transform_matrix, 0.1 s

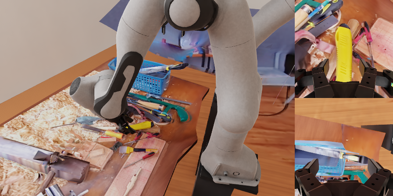R 326 -227 300, -2 0 -100, -100 0 2, 85. L 386 195 51, -44 -37 -82, -53 84 -9, 54. Camera 86 837 808, 25 -72 -65, -94 -33 0
right matrix: -0.001 -1.000 -0.022 0.326 -1.000 0.001 0.001 -0.227 -0.001 0.022 -1.000 0.300; gripper: 0.085
left matrix: -0.723 -0.532 -0.442 0.386 -0.393 0.842 -0.370 0.195 0.569 -0.093 -0.817 0.051; gripper: 0.054

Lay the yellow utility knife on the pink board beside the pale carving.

left matrix: -0.729 -0.524 -0.440 0.387 -0.390 0.847 -0.362 0.195 0.562 -0.093 -0.822 0.044
